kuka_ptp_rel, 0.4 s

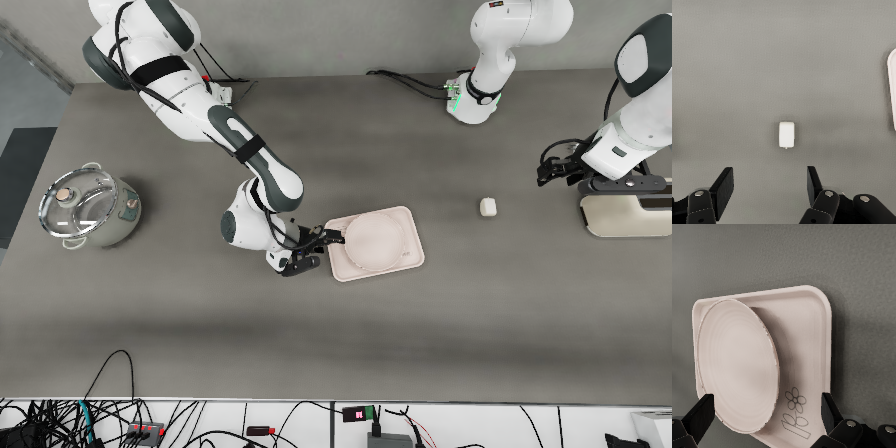R joints 24 45 12 -91 48 144 -14, 565 -9 90, -8 63 -78, 15 -76 -63, 88. L joints -4 -11 4 -125 2 110 -1, 477 527 321, -6 2 -100, -2 -100 -2, 65. Camera 798 37 937, -34 -4 -94, 0 100 -5

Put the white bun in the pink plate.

R: PTP_REL {A1 0.13, A2 -5.67, A3 -2.88, A4 -4.11, A5 -1.51, A6 -2.61, A7 1.71}
R: GRIP(88.8)
L: PTP_REL {A1 0.02, A2 -0.66, A3 0.06, A4 -7.68, A5 -0.02, A6 7.51, A7 0.12}
L: GRIP(63.9)
